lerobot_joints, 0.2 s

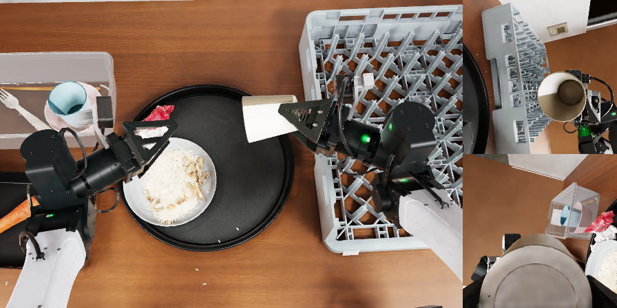R joints 8 85 36 42 -57 70, 345 -54 229, 42 91 -6, 18 -15 -97, 63. L joints 9 71 29 23 63 -58, 318 143 219, 55 -82 -14, -14 -25 96, 93. Camera 24 43 888, 36 -1 -93, -2 -100 0
{"right_j1.pos": 8.0, "right_j2.pos": 85.1, "right_j3.pos": 35.7, "right_j4.pos": 42.2, "right_j5.pos": -57.2, "right_j6.pos": 70.4, "right_grip.pos": 68, "left_j1.pos": 8.5, "left_j2.pos": 70.9, "left_j3.pos": 29.5, "left_j4.pos": 22.9, "left_j5.pos": 63.3, "left_j6.pos": -58.3, "left_grip.pos": 99}

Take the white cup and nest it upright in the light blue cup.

{"right_j1.pos": 9.5, "right_j2.pos": 91.2, "right_j3.pos": 35.3, "right_j4.pos": 54.2, "right_j5.pos": -52.2, "right_j6.pos": 88.3, "right_grip.pos": 63, "left_j1.pos": -0.5, "left_j2.pos": 73.6, "left_j3.pos": 20.8, "left_j4.pos": 49.2, "left_j5.pos": 58.6, "left_j6.pos": -86.7, "left_grip.pos": 100}
